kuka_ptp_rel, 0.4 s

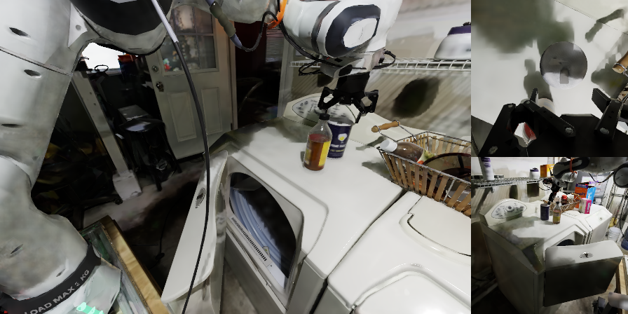R joints -13 36 -14 -71 21 120 139, 746 -280 151, 29 6 -95, 17 -99 -1, 88. Camera 112 -386 356, 62 58 -52, 66 -75 -4

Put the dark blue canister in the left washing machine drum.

PTP_REL {A1 -0.31, A2 4.76, A3 0.72, A4 4.41, A5 0.32, A6 0.47, A7 0.77}
